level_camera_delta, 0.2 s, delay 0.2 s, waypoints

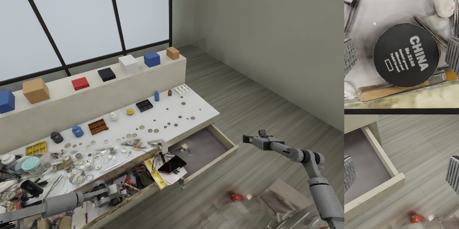R 442 729 537, 1 67 74, 100 -2 1, 81. L -318 1009 302, -6 99 13, 93 1 36, 81. Base. Camera 858, 0 72 69, 100 -1 0

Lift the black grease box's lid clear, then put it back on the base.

R499500500500500500500 L505503496500500499496 B500500500
